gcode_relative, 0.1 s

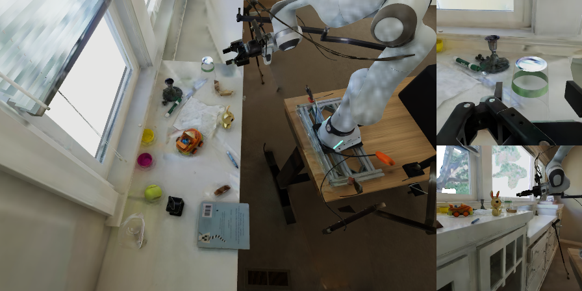R 491 -370 121, 98 -2 -22, -2 -100 -2, 72. Camera 701 471 914, -9 -44 -89, -98 20 0

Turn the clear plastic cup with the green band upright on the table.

G91 G1 X13.1 Y-1.0 Z-3.4 A0.0 B0.0 C0.0 S71.4
